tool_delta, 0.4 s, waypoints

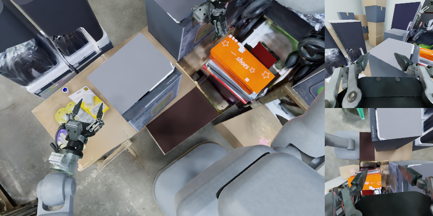R 139 759 432, -18 97 -18, -69 0 72, 88. L -250 788 186, 19 27 94, 98 -1 -20, 72. Camera 1204, 0 98 21, 100 0 0

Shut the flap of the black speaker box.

R500500500500500500501 L504491488501501501516
